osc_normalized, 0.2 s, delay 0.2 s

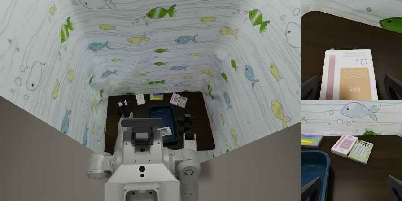R 423 -341 157, 93 0 -36, 1 -100 1, 89. L 597 203 37, 72 28 -63, 36 -93 0, 89. Camera -90 -28 1421, 47 -2 -88, -3 -100 1

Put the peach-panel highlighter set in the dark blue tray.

[0.000, 0.000, 0.000, 0.000, 0.000, 0.000, -0.98, 0.008, 0.010, -0.040, 0.000, 0.000, 0.000, -1.00]
